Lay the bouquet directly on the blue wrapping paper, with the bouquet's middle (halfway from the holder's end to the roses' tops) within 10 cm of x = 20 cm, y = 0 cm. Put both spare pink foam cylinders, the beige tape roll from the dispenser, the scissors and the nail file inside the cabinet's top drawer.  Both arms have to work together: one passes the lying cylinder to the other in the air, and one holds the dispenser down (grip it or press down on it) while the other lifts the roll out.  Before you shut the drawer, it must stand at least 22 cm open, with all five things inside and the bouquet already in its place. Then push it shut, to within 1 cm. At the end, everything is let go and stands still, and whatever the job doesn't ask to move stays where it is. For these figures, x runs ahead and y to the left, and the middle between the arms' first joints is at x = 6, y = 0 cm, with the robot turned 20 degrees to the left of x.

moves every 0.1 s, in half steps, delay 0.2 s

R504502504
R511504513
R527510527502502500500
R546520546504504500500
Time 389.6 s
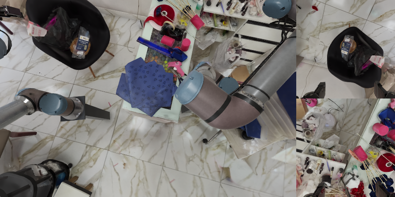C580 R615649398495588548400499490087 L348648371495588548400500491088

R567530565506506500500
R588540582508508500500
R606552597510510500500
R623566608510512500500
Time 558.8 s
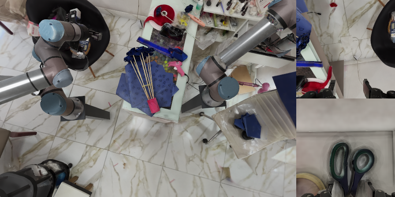C580 R712793415499600500403499525057 L427689378524582552409500542053

R502474502
R500464502
R500458500
R498454500
R498464500
R498476500
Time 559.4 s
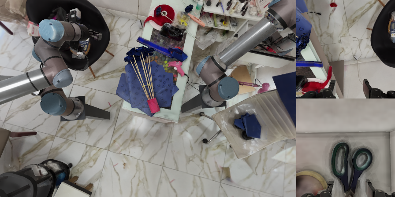C580 R713789415500600500403500525057 L427689378524582552409500542053

R498486500
R500494500
hold
hold
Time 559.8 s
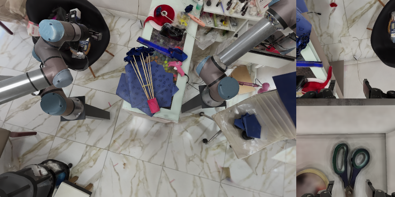C580 R712786415499600500403499525057 L427689378524582552409500542053

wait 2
R502478500500496498500
R506418496500480498500
R505340488500462500500
R499276476500444500500
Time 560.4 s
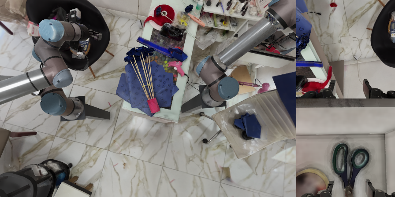C580 R713784415500600500403500524057 L427689378524582552409500542053

R490248465500438500500
R487300469500450500500
R483340471500460500500
R487402479500474500500
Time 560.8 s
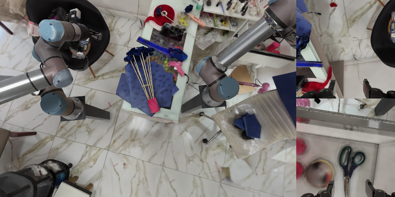C580 R712756413500600500400500500057 L427689378524582552409500542053

R493442486500484500500
R496470492500492500500
R498486494
R498494496
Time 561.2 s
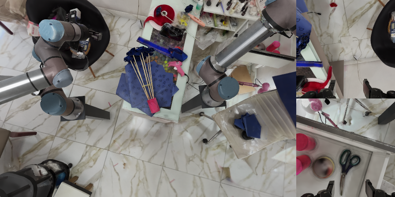C580 R711746411500600500400500491057 L427689378524582552409500542053

hold
hold
hold
hold
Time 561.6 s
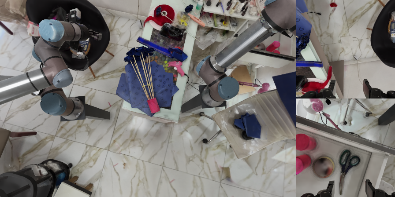C580 R710746412500600500401500490057 L427689378524582552409500542053

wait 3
R487500511500498500500
R450496542500488500500
R390490585500474500500
R314482631500458500500
R332482614500464500500
R275478634500452500500
R323484598500464500500
R260478613500452500500
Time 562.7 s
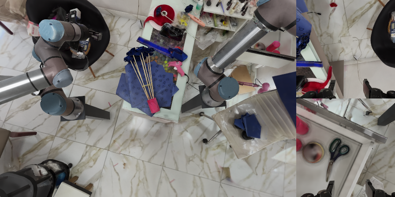C580 R692744424500600500403500476057 L427689378524582552409500542053

R310484583500462500500
R243478592500450500500
R299482567500460500500
R235478568500450500500
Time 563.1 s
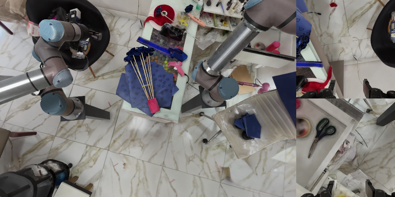C580 R667742436500600500408500460057 L427689378524582552409500542053

R294482546500460500500
R240480540500452500500
R301484525500462500500
R261482515500456500500
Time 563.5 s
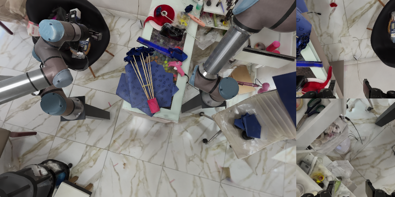C580 R636739444500600500419500442057 L427689378524582552409500542053

R248480502500454500500
R296484496500462500500
R306484489500464500500
R350488487500472500500
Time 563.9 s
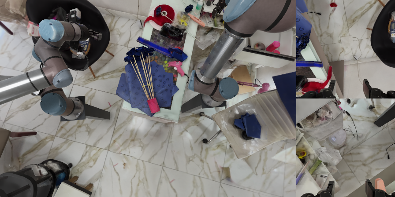C580 R609737446500600500430500429057 L427689378524582552409500542053

R394492489500480500500
R430494491500486500500
R460496494500492500500
R478498497
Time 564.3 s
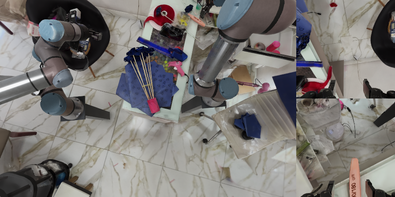C580 R596736444500600500437500422057 L427689378524582552409500542053

R486500497
R490500498
R492500498
R496500500
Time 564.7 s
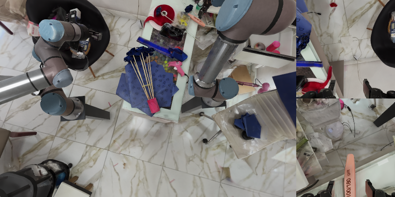C580 R594736444500600500438500422057 L427689378524582552409500542053

hold
hold
hold
hold
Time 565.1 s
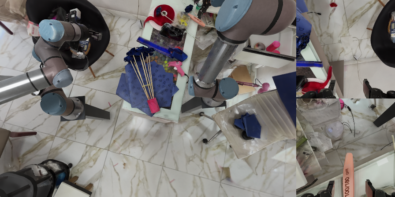C580 R593736444500600500438500421057 L427689378524582552409500542053

R502512500500500500495
R502524500500498500495
R502536498500496500495
R502546496
R502544496
R504546498
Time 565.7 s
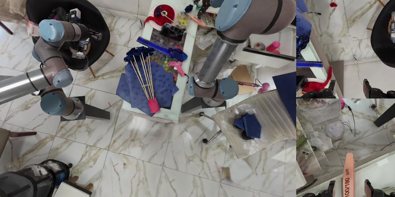C580 R593739444500600500439500421052 L427689378524582552409500542053

R504548498
R504550500
R504550500
R504548500
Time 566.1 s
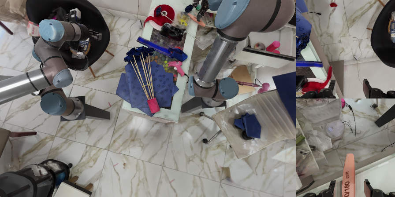C580 R593745444500600500440500420052 L427689378524582552409500542053

R502540498
R502532498
R502524498
R504520500
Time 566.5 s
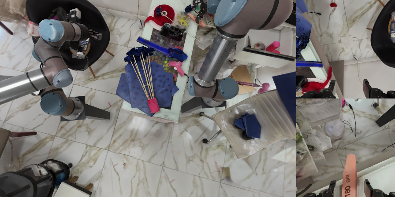C580 R593749444500600500440500420052 L427689378524582552409500542053

R504516500500500500460
R504512500500500500460
R504508500500500500460
R502506498
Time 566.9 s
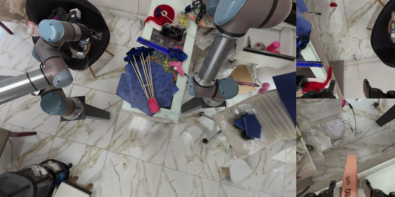C580 R593751444500600500440500420047 L427689378524582552409500542053

R502504498498500500460
R502502498498500500472
R502502498498500500472
R502502498498500500472
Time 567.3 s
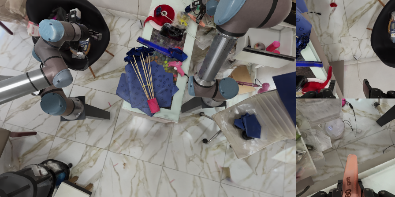C580 R593751444500600500440500420028 L427689378524582552409500542053

R502502498
R502502498
R502502498
R502502498
R512498493
R521492485
R529488479
R535484474
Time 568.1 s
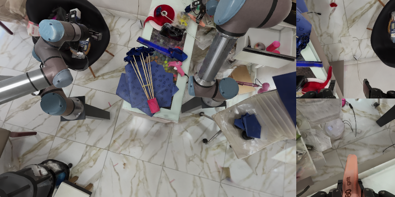C580 R593751444500600500440500420028 L427689378524582552409500542053

R537478474
R531480477
R531478477500496500490
R529474479500492500490
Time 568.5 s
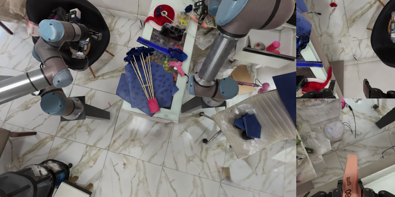C580 R598749440500600499440500420028 L427689378524582552409500542053

R531470479500488500490
R531466479500486500490
R527470481500488500490
R527468481500486500490
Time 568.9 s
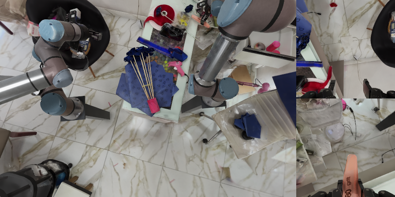C580 R601747438500600499444499417028 L427689378524582552409500542053

R527468481500484500490
R527464481500482500490
R527462481500482500490
R523468485500484500490
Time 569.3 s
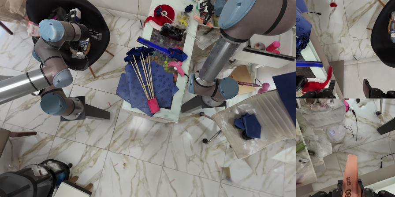C580 R604743436500600499450499413028 L427689378524582552409500542053

R517476489500490500490
R510484492500494500490
R506490496
R504494498
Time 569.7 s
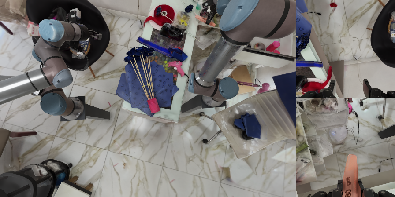C580 R606740434500600499454499411028 L427689378524582552409500542053

R504496498
R504496500
hold
hold
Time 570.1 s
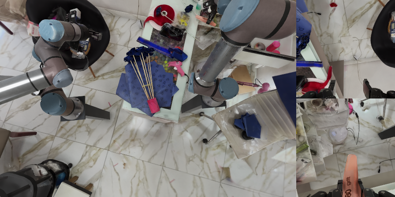C580 R606739434500600499455499411028 L427689378524582552409500542053

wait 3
R514498503502506500490
R556490509502522500490
R620478512502546500490
R696464511500576500490
R770450499500604500490
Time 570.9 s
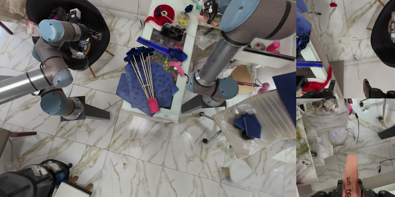C580 R610738435500600500450500413028 L427689378524582552409500542053

R729458495500588500490
R772448473500604500490
R702462471500576500490
R749452446500596500490
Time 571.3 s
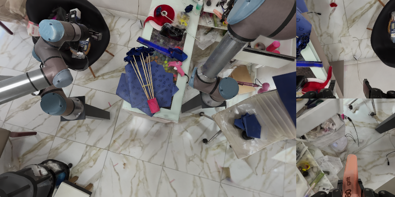C580 R643732435500600500418500442028 L427689378524582552409500542053

R786444411500612500490
R736452421500594500490
R761446390500606502490
R688460413500578502490
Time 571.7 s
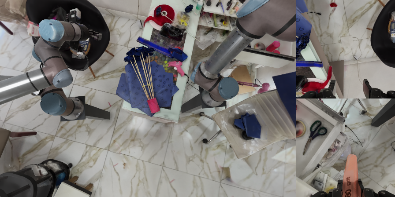C580 R670727428500600500403500475028 L427689378524582552409500542053

R706456388500586502490
R704454371500588500490
R695456363500586500490
R658464381500572500490
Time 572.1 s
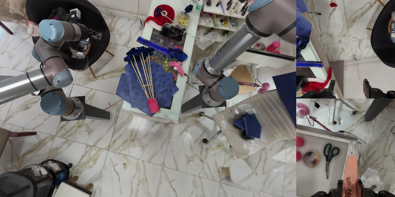C580 R695721416500600500401500511028 L427689378524582552409500542053

R606476415500550500490
R563486447500530500490
R531492471500516500490
R515496487500508500490
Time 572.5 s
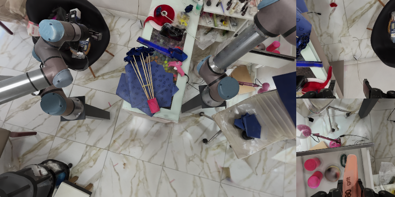C580 R713717403500600500408500539028 L427689378524582552409500542053

R506498494
hold
hold
hold
